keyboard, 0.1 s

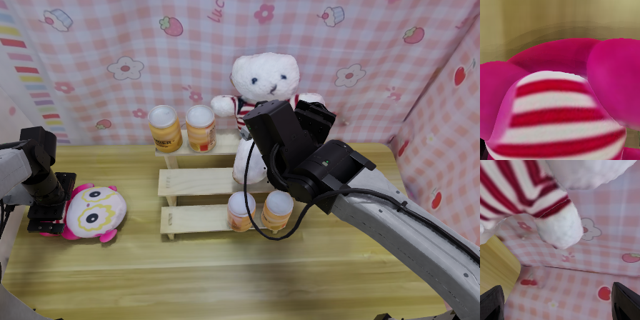R 153 455 377, 38 39 84, 23 -92 33, 72. L -403 715 295, -15 99 -2, -7 1 100, 98. Camera 758, 4 84 54, 100 -4 0

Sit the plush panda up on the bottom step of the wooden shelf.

R> x1 L> x41
